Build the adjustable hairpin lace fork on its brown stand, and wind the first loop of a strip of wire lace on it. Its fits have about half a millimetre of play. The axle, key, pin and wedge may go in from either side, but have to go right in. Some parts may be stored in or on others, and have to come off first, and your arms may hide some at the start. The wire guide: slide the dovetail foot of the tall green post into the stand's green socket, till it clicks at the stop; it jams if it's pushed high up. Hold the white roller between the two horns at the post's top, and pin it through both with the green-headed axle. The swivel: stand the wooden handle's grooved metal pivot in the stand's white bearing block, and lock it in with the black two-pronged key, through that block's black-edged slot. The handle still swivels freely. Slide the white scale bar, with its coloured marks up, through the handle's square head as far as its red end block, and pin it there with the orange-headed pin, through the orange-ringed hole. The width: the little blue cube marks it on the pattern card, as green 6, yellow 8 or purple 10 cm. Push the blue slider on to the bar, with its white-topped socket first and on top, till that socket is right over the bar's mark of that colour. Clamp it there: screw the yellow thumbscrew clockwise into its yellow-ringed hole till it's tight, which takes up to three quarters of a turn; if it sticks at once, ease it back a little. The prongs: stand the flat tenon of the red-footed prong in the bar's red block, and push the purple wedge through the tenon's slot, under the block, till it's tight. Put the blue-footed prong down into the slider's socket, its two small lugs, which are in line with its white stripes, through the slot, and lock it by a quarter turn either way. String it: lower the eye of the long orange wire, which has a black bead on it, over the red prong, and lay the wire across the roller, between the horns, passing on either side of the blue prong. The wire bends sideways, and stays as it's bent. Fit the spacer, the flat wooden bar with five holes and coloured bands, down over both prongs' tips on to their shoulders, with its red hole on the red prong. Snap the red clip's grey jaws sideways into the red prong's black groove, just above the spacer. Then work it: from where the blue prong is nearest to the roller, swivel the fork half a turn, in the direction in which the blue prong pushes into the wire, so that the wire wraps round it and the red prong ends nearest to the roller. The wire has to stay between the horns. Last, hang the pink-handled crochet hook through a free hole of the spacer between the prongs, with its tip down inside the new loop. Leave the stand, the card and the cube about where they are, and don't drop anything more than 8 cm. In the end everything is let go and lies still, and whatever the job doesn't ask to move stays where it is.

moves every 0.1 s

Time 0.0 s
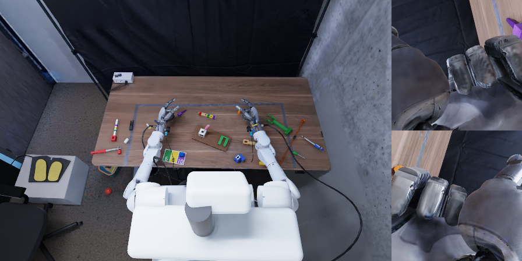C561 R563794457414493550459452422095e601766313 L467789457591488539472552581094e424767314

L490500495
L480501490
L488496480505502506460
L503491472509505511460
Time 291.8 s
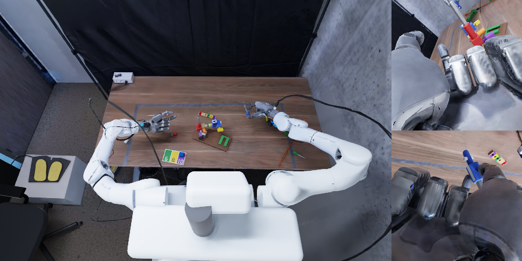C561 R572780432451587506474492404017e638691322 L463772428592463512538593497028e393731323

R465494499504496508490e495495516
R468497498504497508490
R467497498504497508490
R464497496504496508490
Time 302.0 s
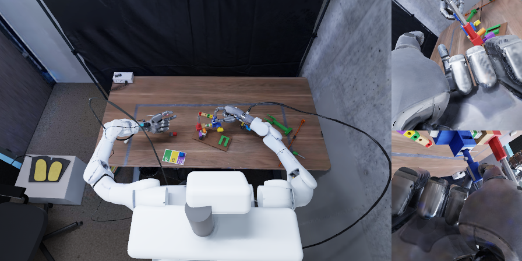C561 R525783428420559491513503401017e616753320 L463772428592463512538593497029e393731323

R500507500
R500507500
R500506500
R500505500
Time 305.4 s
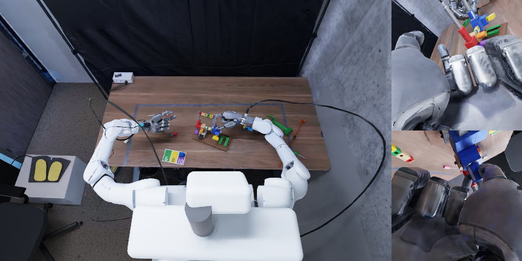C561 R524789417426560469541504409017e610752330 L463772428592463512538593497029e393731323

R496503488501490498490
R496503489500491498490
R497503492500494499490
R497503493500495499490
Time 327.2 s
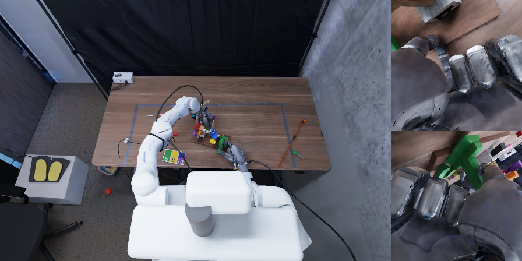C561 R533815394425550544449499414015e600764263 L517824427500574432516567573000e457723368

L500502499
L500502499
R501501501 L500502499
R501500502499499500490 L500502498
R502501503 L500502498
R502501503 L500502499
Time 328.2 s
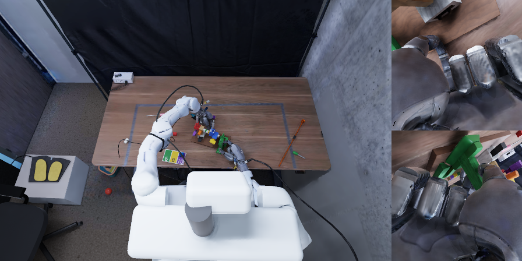C561 R532815395424550543450499413015e600764264 L517824427500574432516567573000e457723368

R500501502 L500502499
R499501502 L500502499
R500501503 L500502498
R500501503 L500502498
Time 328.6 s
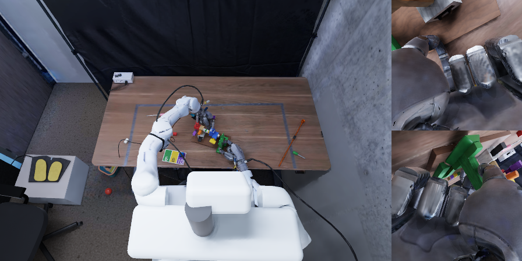C561 R532815395425550543450499413015e600764265 L517824427500574433516566573000e457723368

R500501502 L500502497
L500502497
L500502497
L500502497
L500502497
L500502497
L500502497
L500502497
R501500501500498500490 L500502497
R501500499500496500490 L500502497
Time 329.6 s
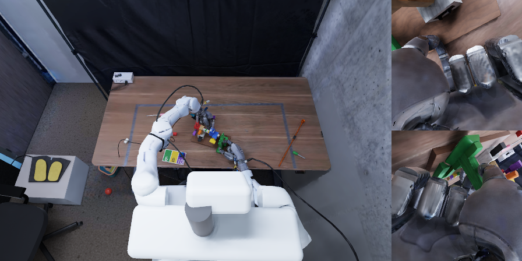C561 R532815396424550542451498413015e601764265 L517824427500574433516566573000e457723368

R502500499500494499490 L500502497
R502500499500494499490 L500502497
R503500501500495500490 L500502497
R503500502500496500490 L500502497
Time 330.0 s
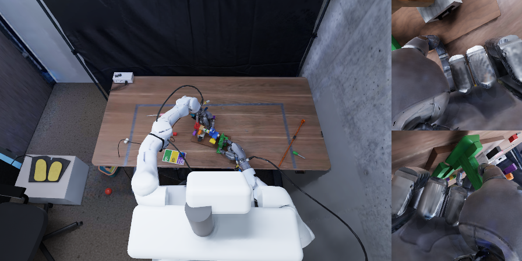C561 R533815395421550535458498409015e604763268 L517824427500574433516566573000e457723368

R503500503 L500502497
R503500505 L500502497
R504500505 L500502497
R504500506 L500502497
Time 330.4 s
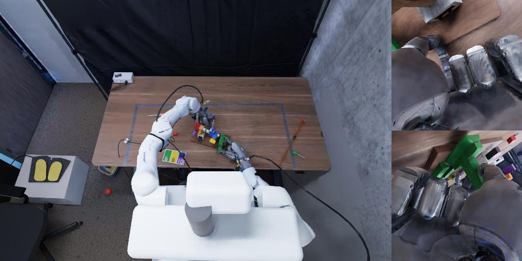C561 R533815396420549534460498408015e605763269 L517824427500574433516566573000e457723368

R504500505 L500502497
R504500505 L500502497
R504500504 L501502496
R504500503 L501502496
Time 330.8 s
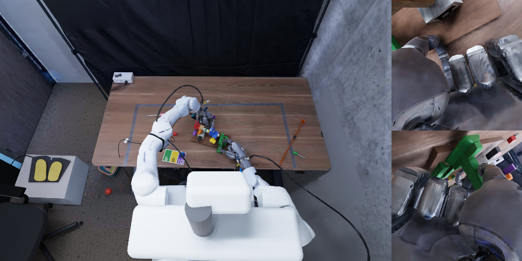C561 R533815396420550534460498408015e605763269 L517824427500574433516566573000e457723368

R504500503 L501502496
R504500503 L500502496
R504500503 L500502496
R504500503 L500502496
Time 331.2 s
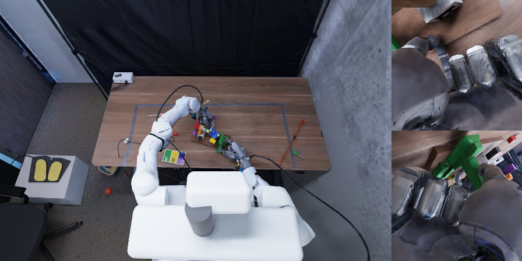C561 R533815396420550534460498408015e605763269 L517824427500574433516566573000e457723368

R504500503 L500502496
R504500503 L500502497
R503500501 L500502497
R502500498 L500502497
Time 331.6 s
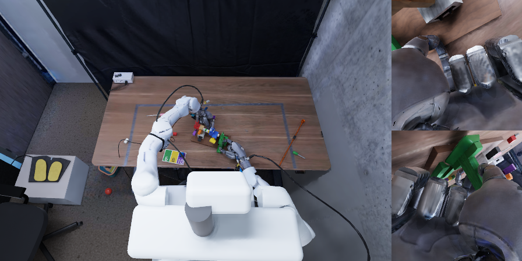C561 R533815396420550534460498408015e605763269 L517824427500574433516566573000e457723368

R502500497 L500502497
R502500497501499500490 L500502497
R501500498501497501490 L500502497
L500502497
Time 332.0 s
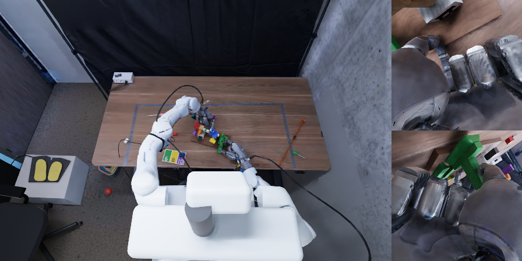C561 R533815395419549533462499408015e606763269 L517824427500574433516566573000e457723368

L500502497
L500502497
L500502497
L500502497
L500502497
L500502497
L500502497
R501500501500501501490 L500502497
R502500502 L500502497
R502500503 L500502497
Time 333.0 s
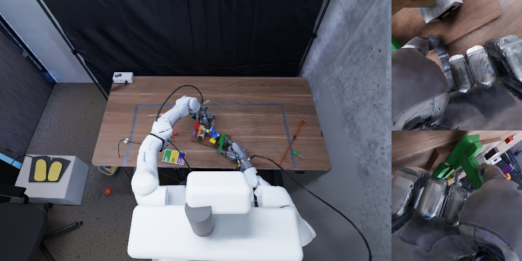C561 R533815395419548533462499408015e606763270 L517824427500574433516566573000e457723368

R502500504 L500502497
R502500505 L500502497
R502500505 L500502497
R502500505 L500502497
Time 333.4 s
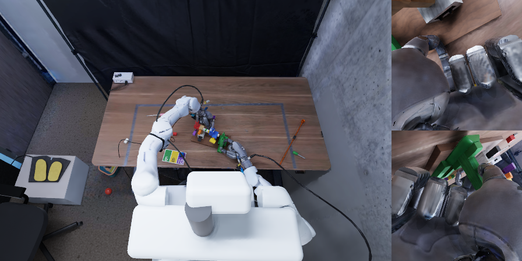C561 R534815397419548533462498408015e606763271 L517824427500574433516566573000e457723368

R503500505 L500502497
R502500504 L500502497
R502500502 L500502497
R502500502 L500502497
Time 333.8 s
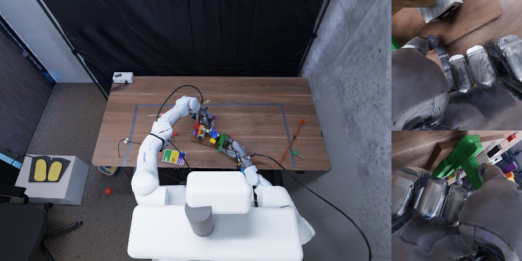C561 R534815398419548533462498408015e606764271 L517824427500574433516566573000e457723368

R501500501 L500502497
L500502497
L500502497
L500502497
L500502497
R501500502500502500490 L500502497
R501499503 L500502497
R502499505 L500502497
R502500506 L500502497
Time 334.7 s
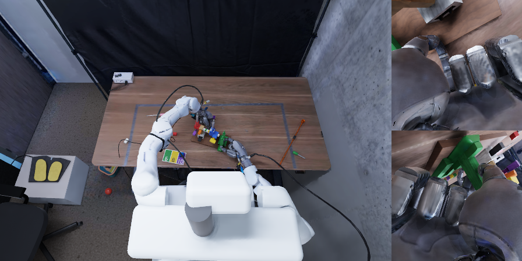C561 R534815399419548534460498408015e605764271 L517824427500574433516566573000e457723368

R502500506 L500502497
R502500506 L500502497
R503500507 L500502497
R502499506 L500502497
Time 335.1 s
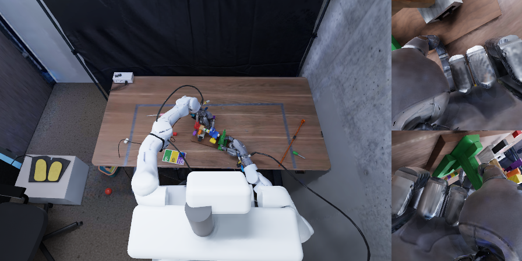C561 R535815401419548534460498408015e605764273 L517824427500574433516566573000e457723368

R502500507 L500502497
R500500500 L500502497
R500500500 L500502496
L500502496
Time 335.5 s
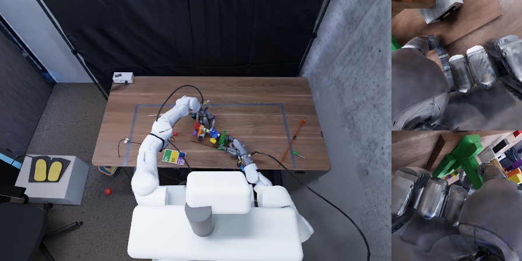C561 R535815401419548534460498408015e605764273 L517824427500574433516566573000e457723368

L499502497
L499502497
L499502497
R500500499500498500490 L499502497
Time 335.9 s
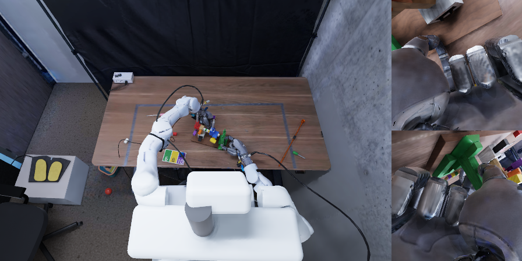C561 R535815401419548534460498408015e605764274 L517824427500574433516566573000e457723368

R500499499501496500490 L499502497
R500499501501497500490 L499502497
R500500503 L499502497
R501499505 L499502497
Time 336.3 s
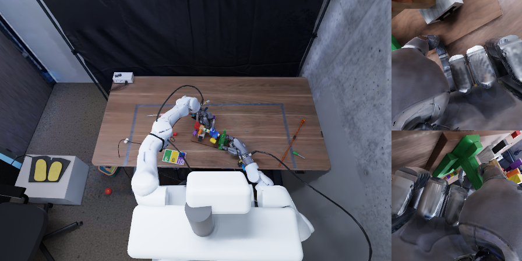C561 R536815402418548532463499407015e606764275 L517824427500574433516566573000e457723368

R501499507 L499502497
R501499505 L499502497
R501499505 L499502497
R501499506 L499502497
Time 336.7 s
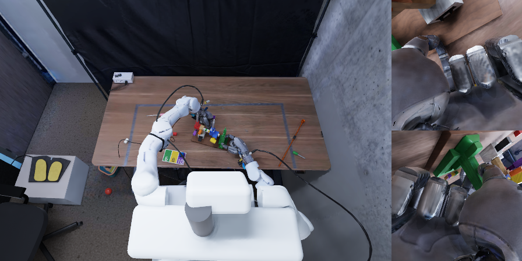C561 R536815404418548532463499407015e606765277 L517824427500574433516566573000e457723368

R501499506 L499502497
R501499506 L499502497
R501499506 L499502497
R500500505 L499502497
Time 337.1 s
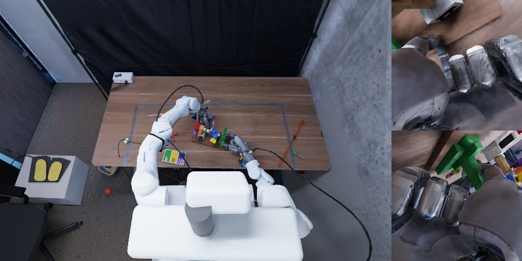C561 R537815406418548532463499407015e606765278 L517824427500574433516566573000e457723368

R500499502 L499502497
R499499500 L499502497
L499502498
L499502498
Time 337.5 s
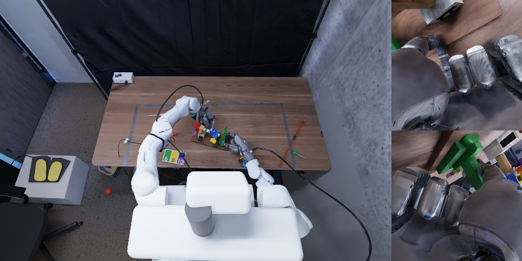C561 R538815407418548533462499407015e606765279 L517824427500574433516566573000e457723368

L499502497
L499502497
L499502498
L499502498
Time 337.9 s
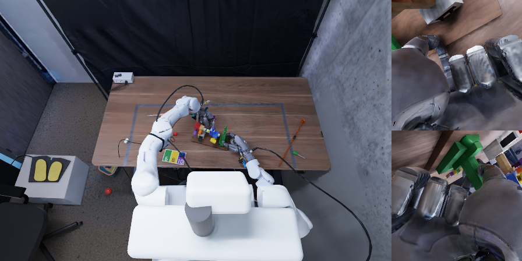C561 R538815407418548532463499407015e606765279 L517824427500574433516566573000e457723368

L499502497
L499502497
L499502498
L499502498
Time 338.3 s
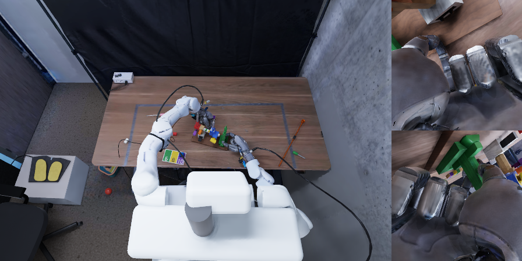C561 R538815407418548532463499407015e606765279 L517824427500574433516566573000e457723368

L499502497
L499502497
L499502498
L499502498
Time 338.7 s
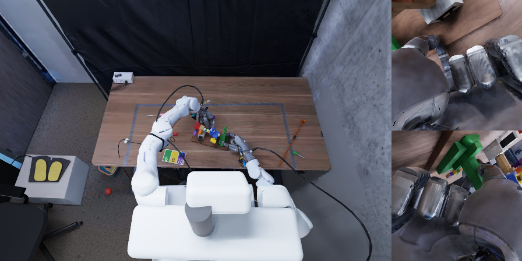C561 R538815407418548532463499407015e606765279 L517824427500574433516566573000e457723368

L499502497
L499502497
L499502498
L499502498
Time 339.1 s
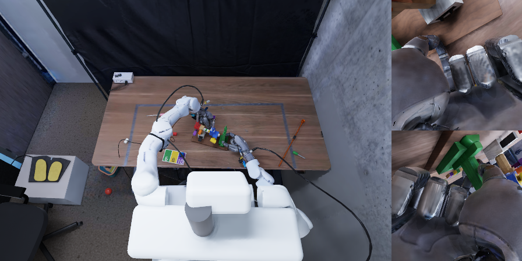C561 R538815407418548532463499407015e606765279 L517824427500574433516566573000e457723368

L499502498
L499502498
L499502498
R500500502 L499502497
R501500504 L499502498
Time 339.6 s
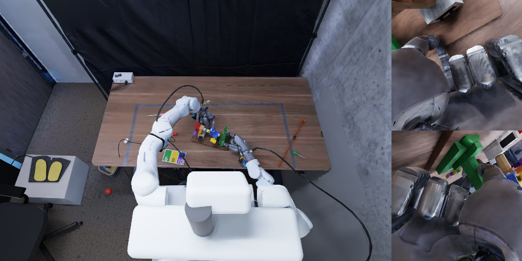C561 R537815407418548532463499407015e606765279 L517824427500574433516566573000e457723368

R501500506 L499502498
R500500500 L499502497
R500500500 L499502497
L499502497
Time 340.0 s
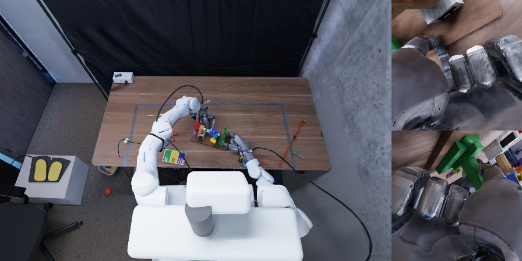C561 R537815407418548532463499407015e606765279 L517824427500574433516566573000e457723368

L499502497
L499502497
L499502497
R500501500501500499490 L499502497
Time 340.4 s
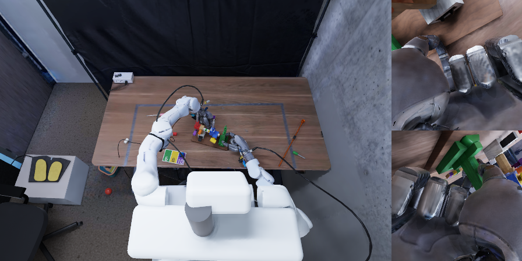C561 R537815407418548532463499407015e606765279 L517824427500574433516566573000e457723368

R501500501 L499502497
L499502497
R501500502 L499502498
R502500504 L499502497
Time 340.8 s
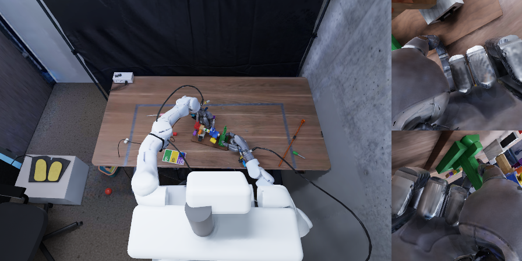C561 R537815407418548532463500407015e606765279 L517824427500574433516566573000e457723368

R502500505 L499502497
R500500500 L499502497
R500500500 L499502497
L499502497
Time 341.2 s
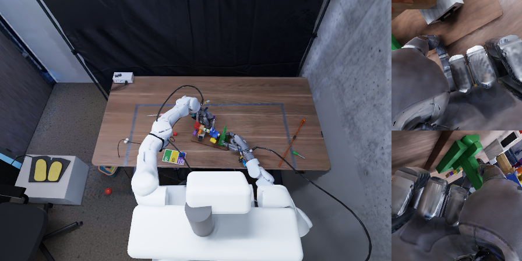C561 R537815408418548532463500407015e606766280 L517824427500574433516566573000e457723368

L499502497
L499502497
R500500500500500500520 L499502497
R500500500500500500520 L499502497
R500500500500500500513 L499502497
L499502497
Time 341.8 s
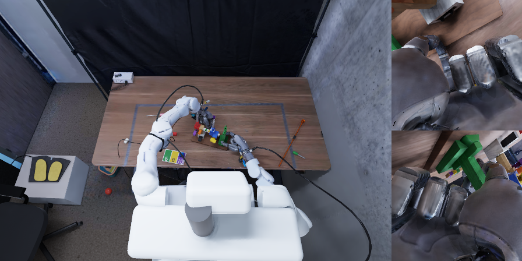C561 R537815408418548532463500407029e606765280 L517824427500574433516566573000e457723368

L499502497
L499502497
L499502497
R511500496 L499502497
R521500493501499499500 L499502497
R525500493504495493470 L499502497
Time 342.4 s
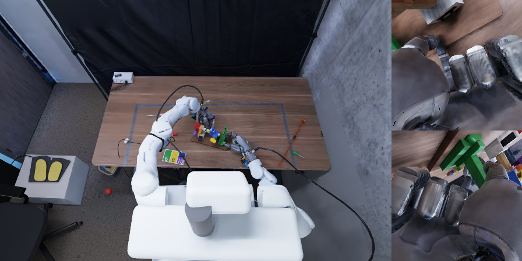C561 R540814406418548532464501407029e608764279 L517824427500574433516566573000e457723368

R522499495507492488470 L499502497
R519496497509491486494 L499502497
R519494499510491486500 L499502497
R518493499510491487500 L499502497
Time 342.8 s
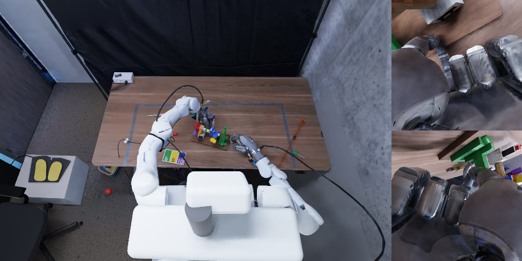C561 R548813403425560528480519404000e616758282 L517824427500574433516566573000e457723368

R519493499509491487500 L499502497
R518493499509491486500 L499502497
R518492499510491486500 L499502497
R516491498510490487500 L499502497
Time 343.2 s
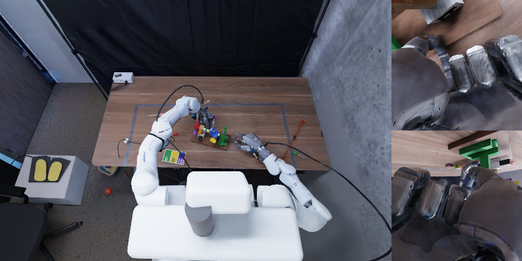C561 R553811402432569527496533406000e622753286 L517824427500574433516566573000e457723368

R516491497509490486500 L499502497
R517490497509491486500 L499502497
R515489495510491487500 L499502497
R513491492510490487500 L499502497
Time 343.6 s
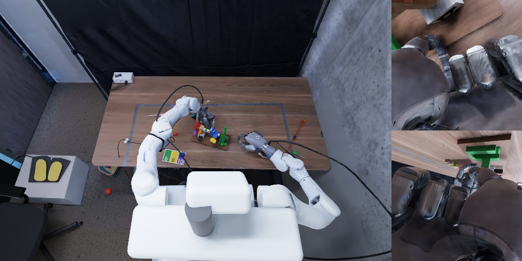C561 R560807400444578528519545413000e628745289 L517824427500574433516566573000e457723368

R511491490509490487500 L499502497
R507491489509491486500 L499502497
R503491487509490486500 L499502497
R497494486509490487500 L499502497
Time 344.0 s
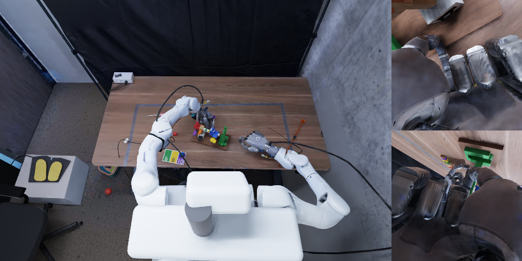C561 R562804395456584532540550423000e633737289 L517824427500574433516566573000e457723368

R493496487509490487500 L499502497
R488499487509490487500 L499502497
R487499490510490487500 L499502497
R485500492510490487500 L499502497
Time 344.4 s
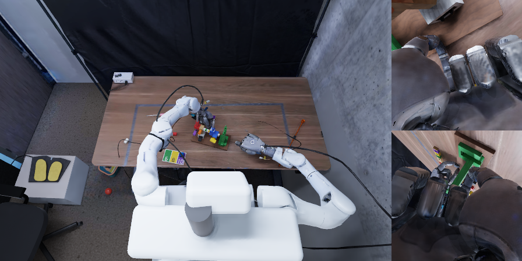C561 R558805390468587538560550437000e635733288 L517824427500574433516566573000e457723368

R485501493509490487500e499502498 L499502497
R484502494509490487500e498505498 L499502497
R484500496509491488500 L499502497
R483500498510491488500 L499502497
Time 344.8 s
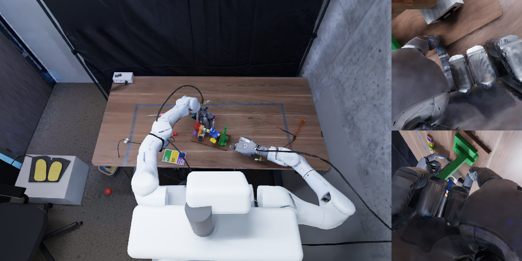C561 R552806388479586546576544453000e635733289 L517824427500574433516566573000e457723368

R483502497510490487500 L499502497
R483503496509490487500 L499502497
R483503497509490487500e497507507 L499502497
R482504498509490487500e495511507 L499502497
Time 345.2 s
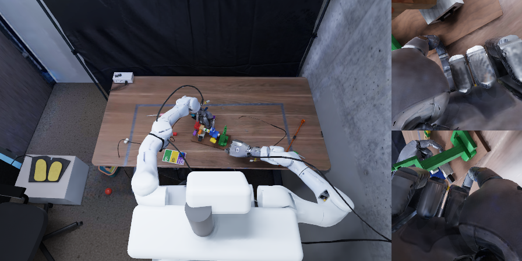C561 R546809386489583554590532469000e635734292 L517824427500574433516566573000e457723368

R481503499510490488500 L499502497
R482503500510490487500 L499502497
R482505499509490487500 L499502497
R482505501509489488500 L499502497
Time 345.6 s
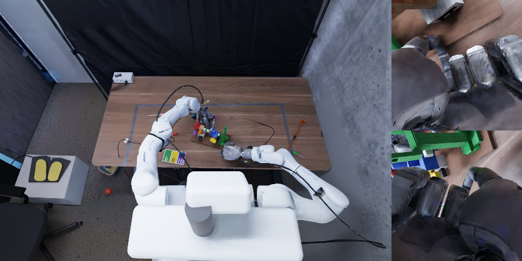C561 R541811386495577563597519484000e633737295 L517824427500574433516566573000e457723368

R484505502508490489500 L499502497
R489502501505494493500 L499502497
R492502503503497497500 L499502497
R496505505502499498500 L499502497
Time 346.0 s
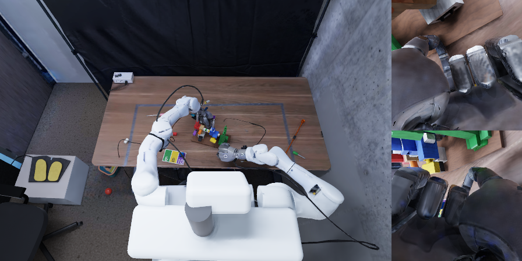C561 R536813387497572569599509495000e631740300 L517824427500574433516566573000e457723368

R498506505 L499502497
R498506505501499498500 L499502497
R499506506 L499502497
R498505505501499499500 L499502497
